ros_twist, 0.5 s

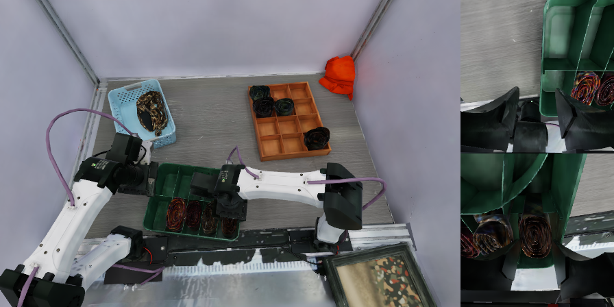R 76 -5 83, 7 -4 -100, -17 -98 2, 51. L 164 261 129, 32 -6 -95, -15 -99 1, 54. Camera -104 8 873, 46 -3 -89, -5 -100 1

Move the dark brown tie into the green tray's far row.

right_twist: {linear: {x: 0.000, y: 0.000, z: -0.019}, angular: {x: 0.00, y: 0.00, z: 0.00}}
right_gripper: {position: 0.052}
left_twist: {linear: {x: 0.000, y: 0.000, z: 0.000}, angular: {x: 0.00, y: 0.00, z: 0.00}}
left_gripper: {position: 0.055}
